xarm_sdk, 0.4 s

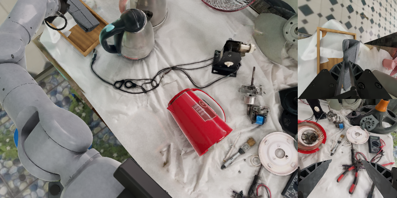R 267 -299 161, 58 14 -80, 25 -97 1, 78. L 338 702 124, 38 21 -90, 92 0 39, 9. Camera 89 14 1174, 18 17 -97, 68 -73 0
right.set_servo_cartesian([267.2, -299.2, 161.2, 179.1, -36.7, 15.0])
right.set_gripper_position(850)
left.set_servo_cartesian([338.3, 702.4, 124.3, 156.6, -11.3, 94.6])
left.set_gripper_position(103)

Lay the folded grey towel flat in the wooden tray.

left.set_servo_cartesian([333.2, 701.6, 107.1, 156.4, -11.3, 94.5])
left.set_gripper_position(0)
